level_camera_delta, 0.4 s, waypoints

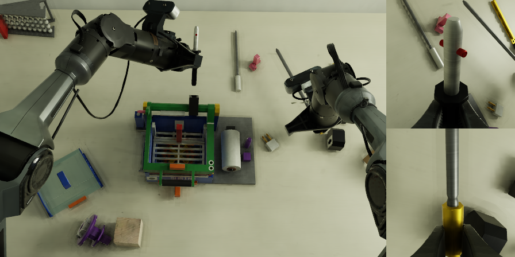R 313 787 372, 24 97 7, 91 -25 34, 15. L 23 677 464, 69 67 26, 69 -52 -50, 14. Camera 849, 3 91 42, 100 -4 0

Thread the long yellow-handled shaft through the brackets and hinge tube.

R444490497505506530485 L501512488499501499486
